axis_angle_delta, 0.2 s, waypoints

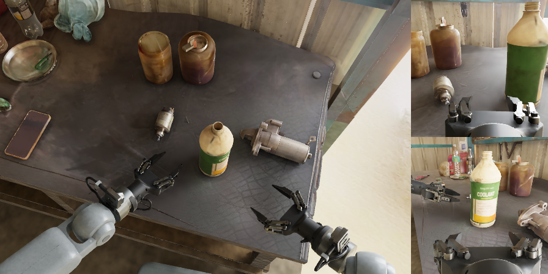R 431 -132 89, 53 78 -34, 83 -56 -1, 89. L 501 137 64, 84 -44 -31, -46 -89 0, 64. Camera 118 -34 1008, 45 8 -89, 19 -98 0

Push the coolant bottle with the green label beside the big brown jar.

right position: -0.1 -0.5 0.1; rotation: -0.77 0.22 -0.59 0.4; gripper: 8.9
left position: -1.2 -2.1 -1.3; rotation: 0.32 0.47 0.83 1.2
